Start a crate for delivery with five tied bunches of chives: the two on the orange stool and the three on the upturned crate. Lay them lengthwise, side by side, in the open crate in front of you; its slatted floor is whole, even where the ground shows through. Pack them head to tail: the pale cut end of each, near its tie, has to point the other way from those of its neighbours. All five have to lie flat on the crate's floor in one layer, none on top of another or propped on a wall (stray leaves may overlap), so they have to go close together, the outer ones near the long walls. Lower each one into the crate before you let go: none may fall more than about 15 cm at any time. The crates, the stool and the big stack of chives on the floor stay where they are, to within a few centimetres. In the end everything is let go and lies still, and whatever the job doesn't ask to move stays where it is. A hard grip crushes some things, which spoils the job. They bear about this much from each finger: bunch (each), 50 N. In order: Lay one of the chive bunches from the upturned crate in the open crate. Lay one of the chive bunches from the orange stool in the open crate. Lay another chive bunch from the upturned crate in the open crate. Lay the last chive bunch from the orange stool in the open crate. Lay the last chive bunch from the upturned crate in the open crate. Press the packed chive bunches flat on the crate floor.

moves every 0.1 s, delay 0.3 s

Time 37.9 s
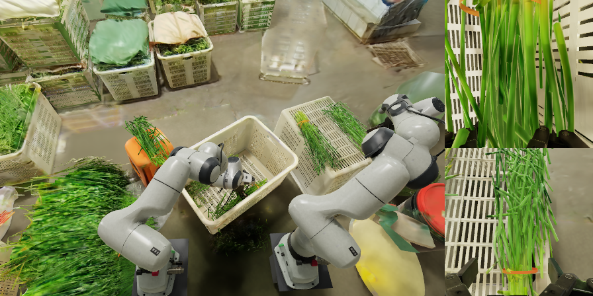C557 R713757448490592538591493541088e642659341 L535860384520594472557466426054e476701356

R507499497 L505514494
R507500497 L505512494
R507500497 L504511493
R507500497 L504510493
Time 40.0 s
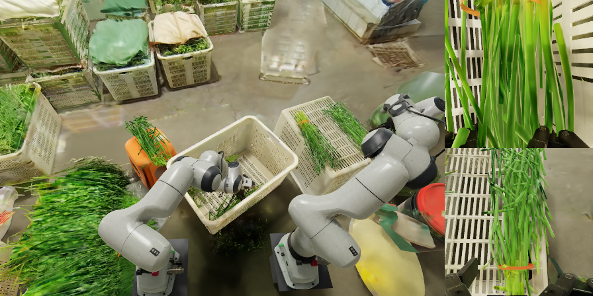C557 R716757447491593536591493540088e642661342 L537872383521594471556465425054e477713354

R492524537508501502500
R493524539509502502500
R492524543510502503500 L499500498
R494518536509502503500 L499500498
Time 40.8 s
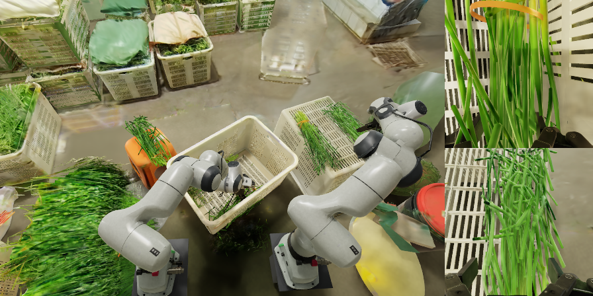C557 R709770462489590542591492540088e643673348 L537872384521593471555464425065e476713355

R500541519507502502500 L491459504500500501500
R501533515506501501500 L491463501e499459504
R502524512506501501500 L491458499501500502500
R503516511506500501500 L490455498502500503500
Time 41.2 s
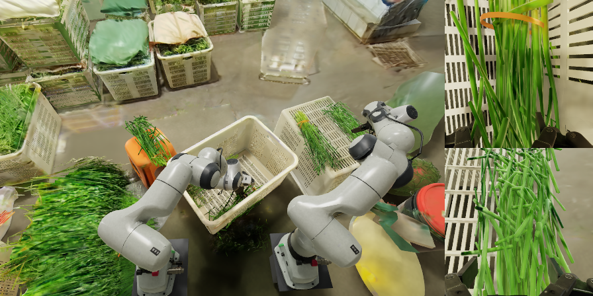C557 R707780467488589544592493539088e644682351 L536867387522593472555464425065e475709356

R503511510506500501500 L488450499503500504500
R502505510506500501500 L488459500503500504500
R501504509505500501500 L487457501504500505500
R500502509505500501500 L487456501504499506500
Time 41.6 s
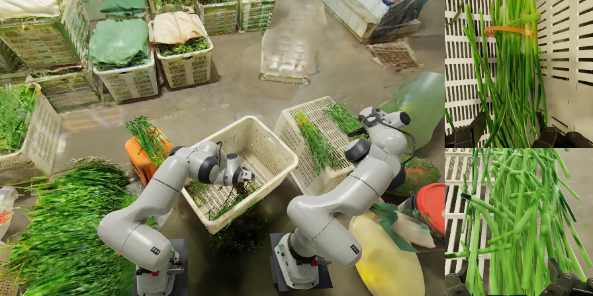C557 R707790468488589545592493538088e644690353 L536856388522593472556464425065e475698357

R499502509505499501500 L488452501505499506500
R499502509505499501500 L490460500504498505500
R499501508505499501500 L491457500505498505500
R499499508505500501500 L490455500505498506500
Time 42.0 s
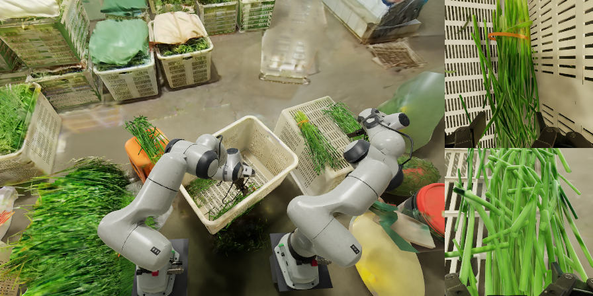C557 R708792468489588545592493538088e644692353 L534845390521594474555467423065e474687356

R499498507505500501500 L490452501505498506500
R499497507505500501500 L492460500504498505500
R499497507505500501500 L492457499504497506523
R500498506504500501500 L492455499505495506523
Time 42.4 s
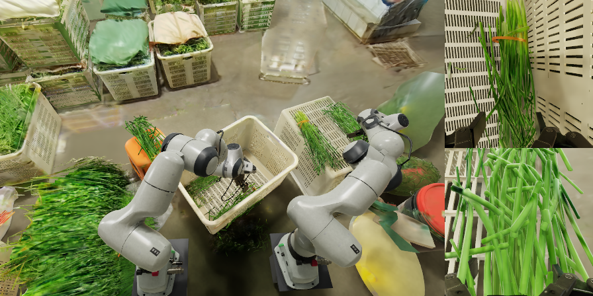C557 R708793469489588545592493538088e644693353 L533833391519595477555470422065e474676354

R500499504503500500500 L492451499506494506522
L494459498505494506509
R501500500501500500460 L495456497505494506500
R501500499500500501460 L495454497505493506500
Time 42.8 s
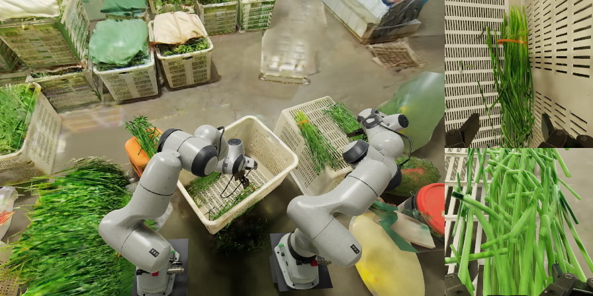C557 R707792470488587548592492538088e644693353 L532820392516597481558475422083e474664348

R501499498500500501460 L495451498506493506500
R500499498500500500460 L495459498505494505500
R499500499500499500460 L495456498505494506500
R499500499500499500460 L494455498506494506500
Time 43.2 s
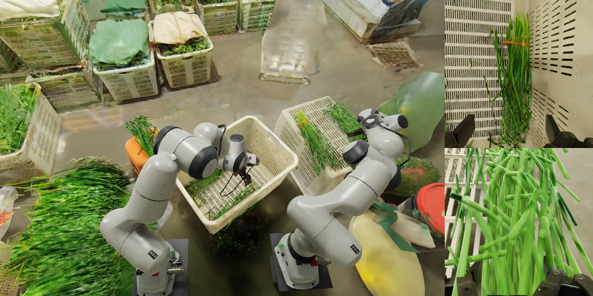C557 R708792471488586549592491537064e644694353 L531808392513598485563480425087e474654342

R499500499500500500460 L494451500506494507500
R499500499500500500460 L495459500506495506500
L495456500506495506500
L495455500506494506500
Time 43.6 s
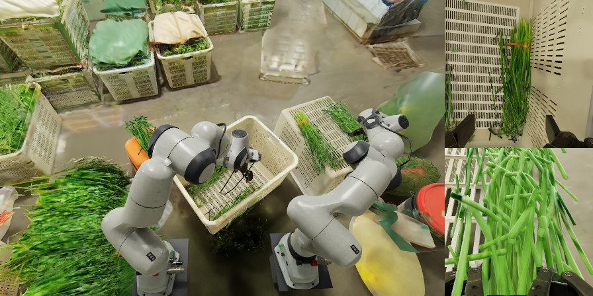C557 R708792471488586549592491537054e644694353 L531796392511599488567484428087e474646335

L495457500506494506500
R499483499 L495453501507494506500
R499467499 L496451501507494507500
R491454497499502500490 L496458501506495506500
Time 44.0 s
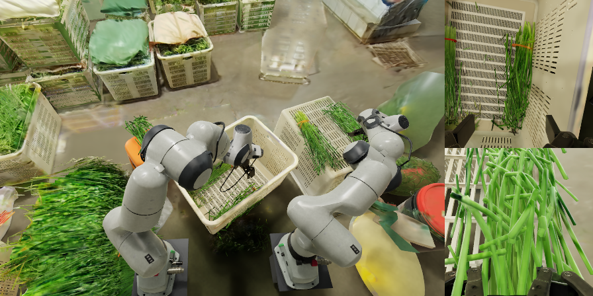C557 R708792471488586549592491537054e644694353 L531784392508599492571489430087e471639328

R483443496499505500490 L497465501506495505500
R475439494499507501490 L496474502505496504500
R475448492498506502490 L496483503505497504500
R473456488498507502490 L496489503504498504500
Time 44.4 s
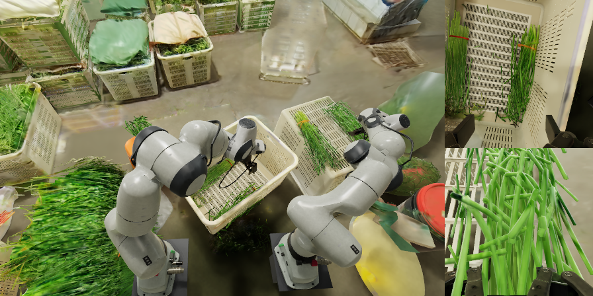C557 R708789471489586550592490537054e644691353 L531772392504600495575494434087e469633321

R475465486498507502490 L497492504504498503500
R478472487498507501490 L498493504504498503500
R480475488498507501490 L498493504504498503500
R484475489498506501490 L498492504504499503500
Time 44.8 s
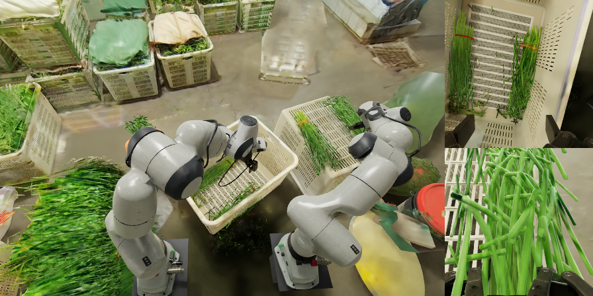C557 R702777472490586551594491534054e642677351 L530767391503600496576495435087e467631319

R487475491499506501490 L499492504505499503500
R489475493499506501490 L499492505505499503500
R490475494499506500490 L499492504504499503500
R491476495499506500490 L499492504504499502500
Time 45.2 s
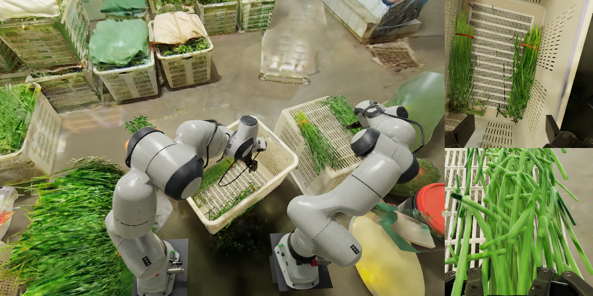C557 R697775469491586550595492531054e640669350 L530767391502600496576496435087e467631319

R491476496499506500490 L500493503503499502500
R493477496499505500490 L500495502
R495479497500504500490 L499498501
R498480497500504500490
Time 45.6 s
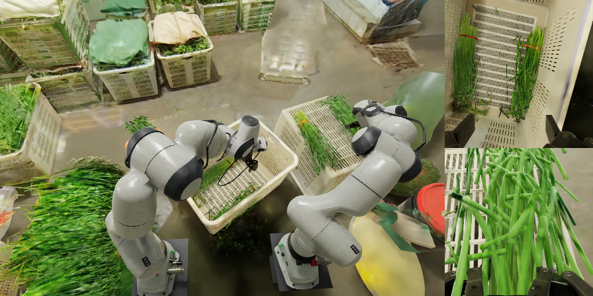C557 R694773468492586550596492529054e639666349 L530766392501600498576498435087e467630318

R499481497500504500490
R500482498500504500490
R500482498500503500490
R500483498
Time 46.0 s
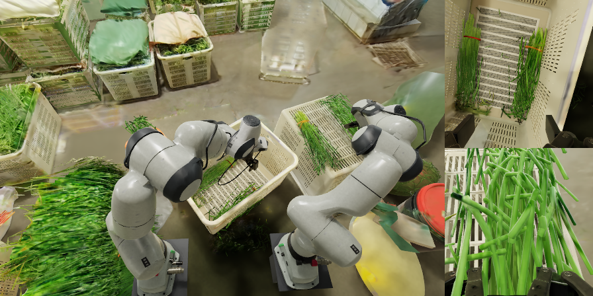C557 R693772468492586550596493528054e638664348 L530764392500600500577500436087e466630317

R500487498
R500494497
R500500497
R500505498
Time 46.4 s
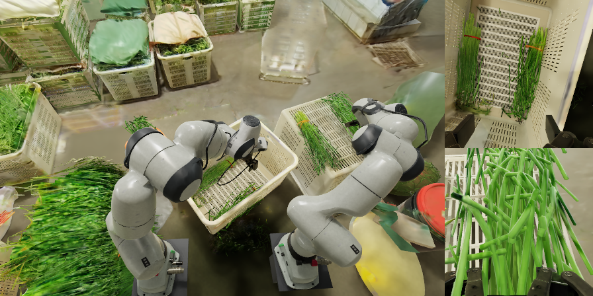C557 R693768468493586551596493526054e637662348 L530765392500600500577500436087e466630317

R501506500
R501504502
R501502504
R501501504
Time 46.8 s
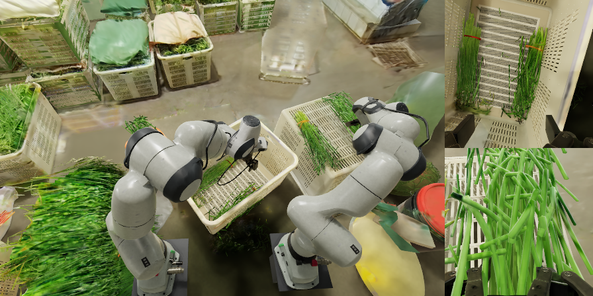C557 R693767467494586550597493525054e636659347 L530765392500600500577500436087e466630317

R501501504
R502500504
R502500503
R503501503
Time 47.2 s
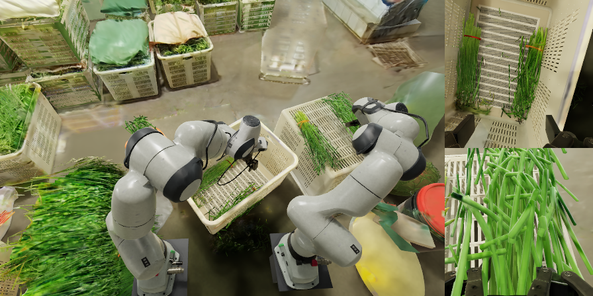C557 R692767467494586550597493525054e636659347 L530765392500600500577500436087e466630317

R488499501500503500490 L487501506500496500500
R474498498500505500490 L473502512500492500500
R460497495500507500490 L460502517500488500500
R462496490499506499490 L464502514501489499500
R457494484499507499490 L463500513501488498500
R455492479499508499490 L463498511501487498500
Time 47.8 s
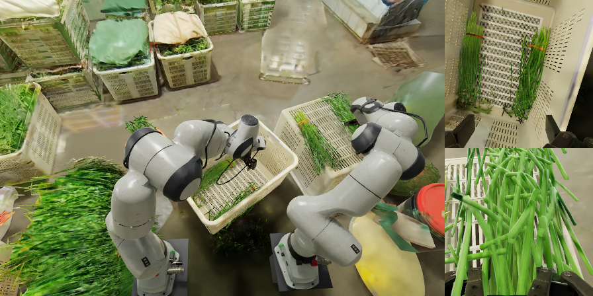C557 R690767468494586551597494522054e635659348 L526765394499600499579501439087e466630318

R452491475498508499490 L459497511501486498500
R460492476498506499490 L467496508501489498500
R458492475498506499490 L466497509500488497500
R458491475499507499490 L465497510500487497500
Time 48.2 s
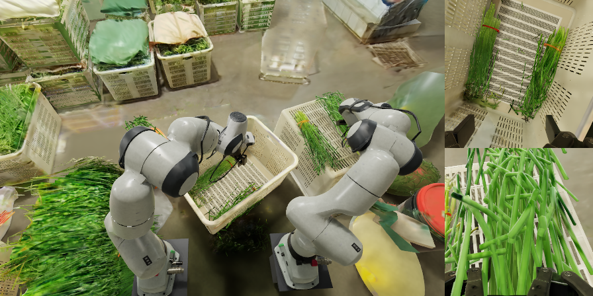C557 R679768469497586552599494516054e630654349 L514767399498600500585502448087e463629319

R454492475499509499490 L461498512500485497500
R461492477499507498490 L469498509501488497500
R458492477499507498490 L469498509501487497500
R458491476499507498490 L468498510501487496500
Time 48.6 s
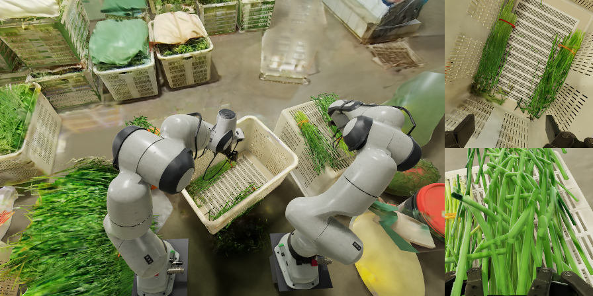C557 R667768466499586551599495509054e624649348 L502767403497600500590502457087e460628320

R455491475499508498490 L464498512500485496500
R463491477499506498490 L470498509500488496500
R461490477499506498490 L468498510501487497500
R460489476499507498490 L468498511501487497500
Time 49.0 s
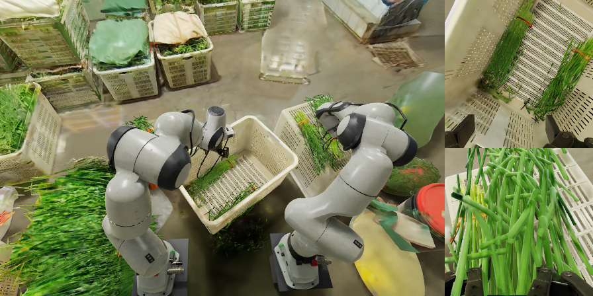C557 R655768464502586551600496502054e618644348 L491768408497600500594503467087e457628321

R457489475499508498490 L464498513501485496500
R465489477499506498490 L472498510501488496500
R462488477500506498490 L471499511501488497500
R461488477500507498490 L470500512501488497500
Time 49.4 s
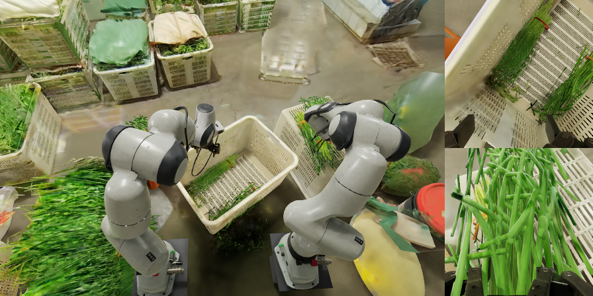C557 R643769461505587550600497495054e611641348 L480768412497600499597503478087e455628322

R458489476500508498490 L467500514501486497500
R467489478500506497490 L474501511501488497500
R463488478501506497490 L473502512501488497500
R462488478501506498490 L473503514501488497500
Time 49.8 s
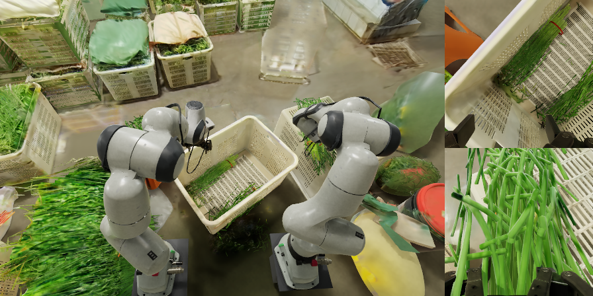C557 R632769459508587549599497488054e601638349 L469768415497600499599503488087e452628323

R459488476501507498490 L469504516501487498500
R468489478501506498490 L476504515501489498500
R466488478501506498490 L475505517501489498500
R465489478501506499490 L475506519501489498500
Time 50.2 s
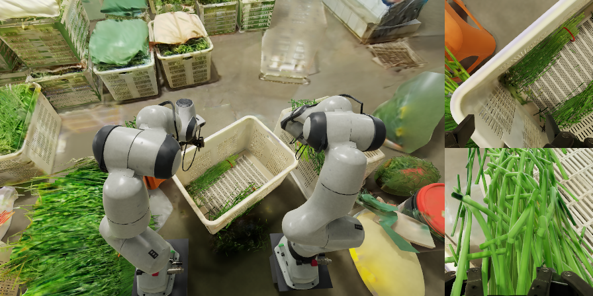C557 R620769457512587547598497481054e590637349 L459767418498600499600502498087e450628324

R462489477501507499490 L471507522501488499500
R470490479501505499490 L478506521501490499500
R467492479501505499490 L477507522501490499500
R466494479500506499490 L477506522500489499500
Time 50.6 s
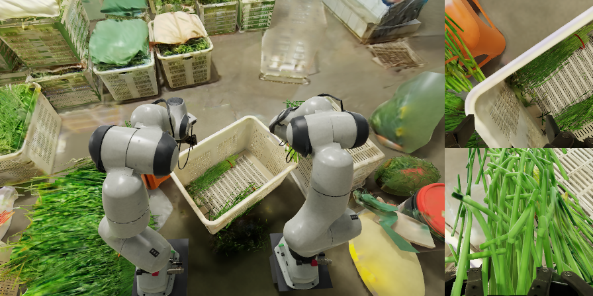C557 R608768454516587547597496474053e577636347 L450767420499600499600501508087e448628326

R464495478500507499490 L473506523500488499500
R474497482500506498490 L479506520500490499500
R473499484500506498490 L478506519500490499500
R474502484500507497490e459508480 L479506518500490498500
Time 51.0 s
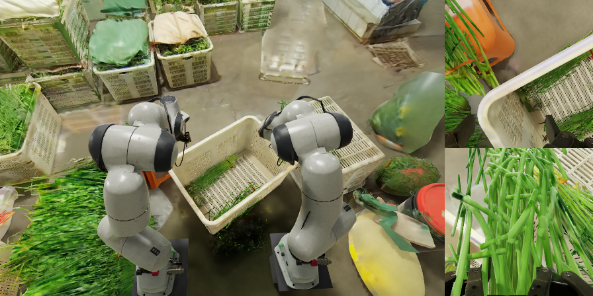C557 R597766451517587547595497469053e566635343 L443768423499600500599501515087e447629328

R473502484500508497490 L476505519499489498500
R482501487501506496490 L481505517499491498500
R480500487501505495490 L480505518499491499500
R479500488500505495490 L480505519500491499500
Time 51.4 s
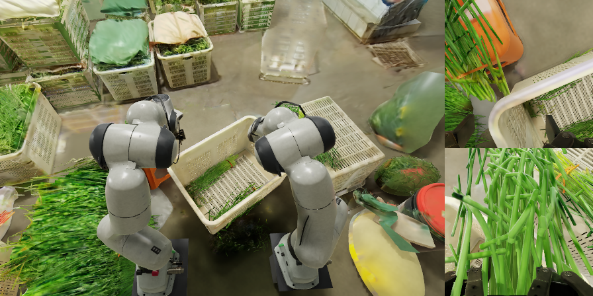C557 R582765447518588545592500462053e552636336 L434768426499600500597501524087e445631331

R476499487500507495490 L478505520500490499500e495512517
R484498490501505495490 L483505517500492499500e496511515
R481497493501505494490 L482505517500492498500
R480498494501506494490 L482505517500492498500
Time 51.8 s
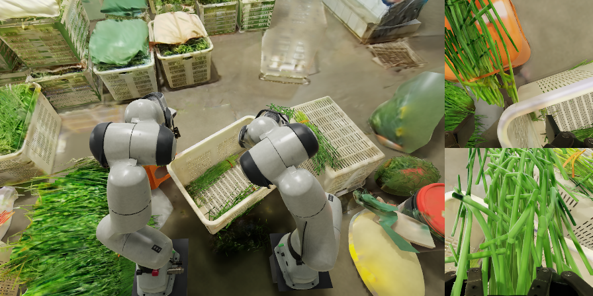C557 R570766444520588543590501455053e541639329 L427769429498600500595501531087e444632333

R477497495501508495490 L481506518500491498500
R486495499502506494490 L487506516500493498500
R484495499503506494490 L487506516499493498500
R483495498503506493490 L487506516499493498500
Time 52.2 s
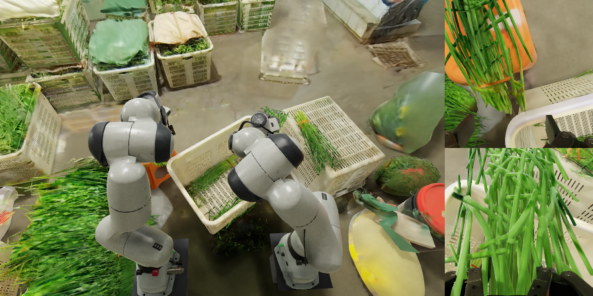C557 R558767440522589540586501450053e532643321 L419769431498600500593501537087e442634336

R479495497502507494490 L484506518500492498500
R487494500502506494490 L487505516500493498500
R485493500502506493490 L486505516500493499500
R484493500502507493490 L486505516500493499500
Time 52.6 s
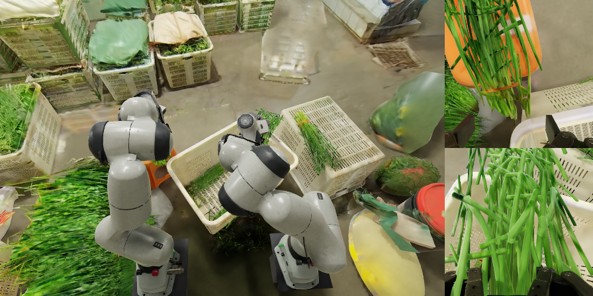C557 R547767437524589539583501444053e524648313 L414769433498600500591501542087e441635338

R480493499502508493490 L485505517500492498500
R489492502503506493490 L489505515500494498500
R489497503503507492490 L488505515500494498500
R490502503503508492490 L488505515500494499500
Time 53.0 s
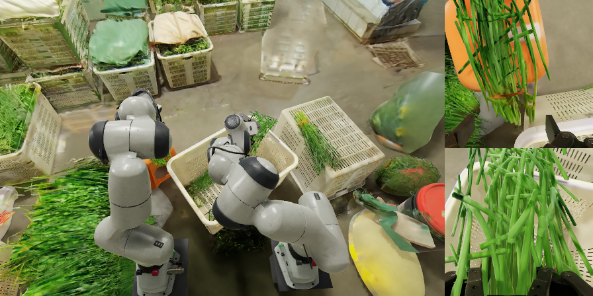C557 R536767434526589537580502439053e519653307 L410769435498600500589502546087e440637340

R486507502503510492490 L487505515500493499500
R495504505503507492490 L490505514500494498500
R498514507503506492490 L491505514500494498500
R502523508503506492490 L490505514500494498500
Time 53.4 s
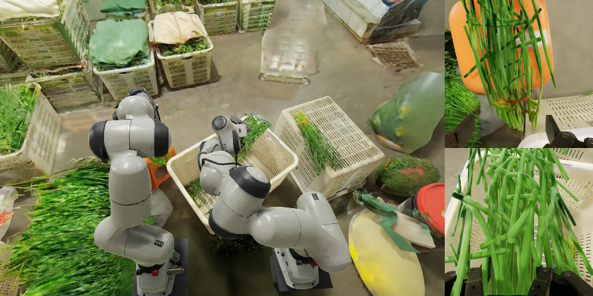C557 R523769431528590534574502433053e515659302 L405770437498600500586502551087e438638342

R502532508502507493490 L489505514500494498500
R508525510502506493490 L492505513500495499500
R514530513502505493490 L492505513500496499500
R519534516502505494490 L493505513501496499500
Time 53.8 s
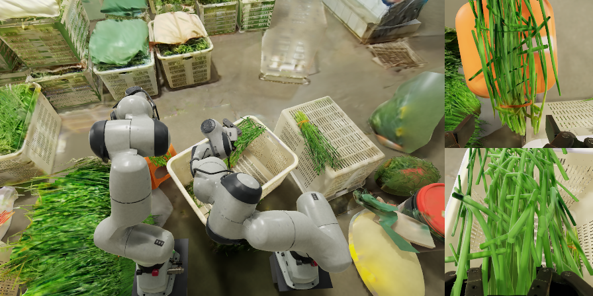C557 R515774429531589533570502428053e511666300 L402770438499600499584501554087e437640343

R520540516502506495490 L493504513501495498500
R520532516502505496490 L494504512501496498500
R520534516502504496490 L494504512500496498500
R519536516503504496490 L494504512500496498500
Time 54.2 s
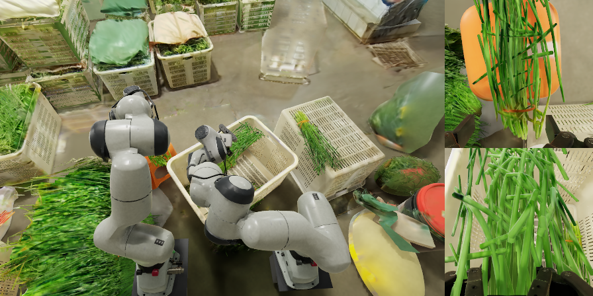C557 R511784429535588531566500425053e509673302 L399770439498600499583502556087e437641344

R519541516503505497490 L494504512500496498500
R519532516503504497490e499524520 L496504512500496499500
R520535516503503497490 L497505511500496499500
R521537516503502497490 L498505511500496499500
